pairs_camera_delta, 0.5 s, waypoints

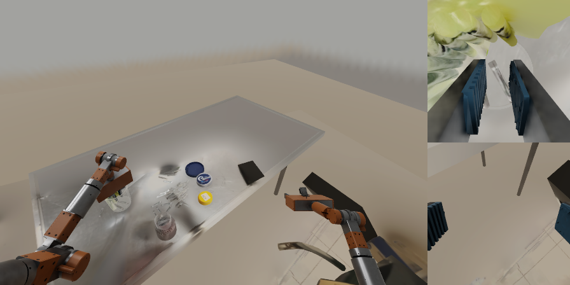R 397 258 888, 1 6 100, 100 -1 -1, 88. L -455 254 878, -16 69 70, 64 -47 61, 18. Base. Camera 787, 0 -79 -61

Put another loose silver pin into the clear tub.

R: position x=+0 y=+0 z=+0 rotation rx=-0.1 ry=+0.0 rz=-0.1 | L: position x=+27 y=-70 z=-75 rotation rx=-6.1 ry=+10.5 rz=+1.2 grip=-1
